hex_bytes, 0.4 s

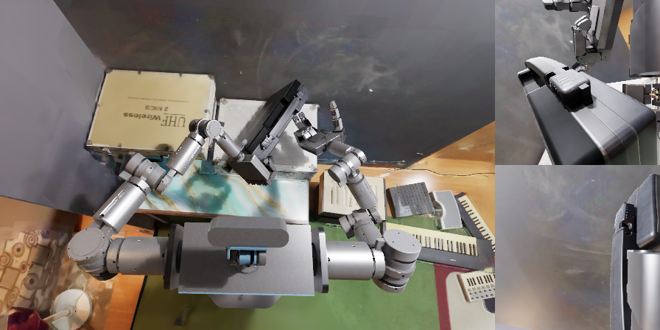R 294 991 597, -30 -59 75, 85 -52 -7, 162, tips -100 3 163, -212 -170 119, -192 -197 118, -51 -80 43, -35 -101 41. L 50 1056 435, 36 28 89, 89 17 -42, 76, tips -105 13 159, -142 125 146, -110 135 150, -47 84 41, -28 103 41. Camera 1482, 1 94 34, 100 -1 0

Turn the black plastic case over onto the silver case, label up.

8267D67177D27667970088008008008008008007F87FA7F48008008008008008007558327C077E88695AA26800800800800800800800800800800800800800800800
